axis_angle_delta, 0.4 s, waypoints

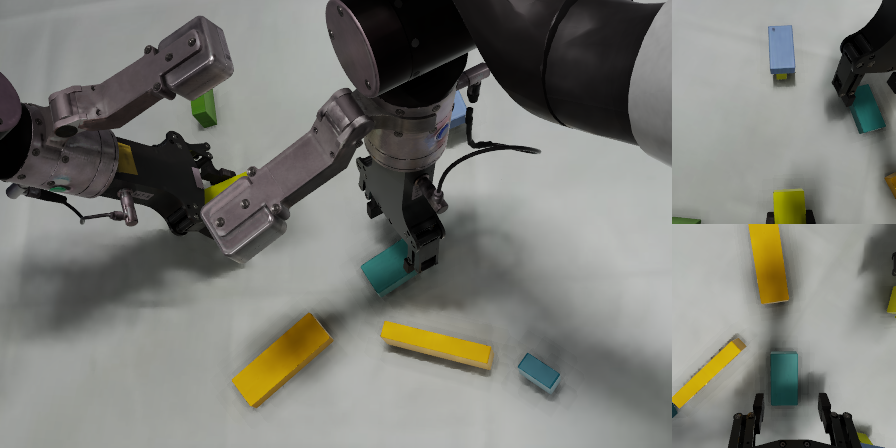R 376 -57 60, -16 22 -96, 81 59 0, 51. L 411 105 51, 16 -38 -91, -91 -41 1, 29. Camera 154 -199 710, 32 27 -91, 10 -96 -25

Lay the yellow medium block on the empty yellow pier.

right position: 0.0 0.0 0.0; rotation: 0.07 0.02 -1.00 0.1; gripper: 5.1
left position: 0.0 0.0 -0.1; rotation: 0.99 -0.13 0.04 0.5; gripper: 4.7
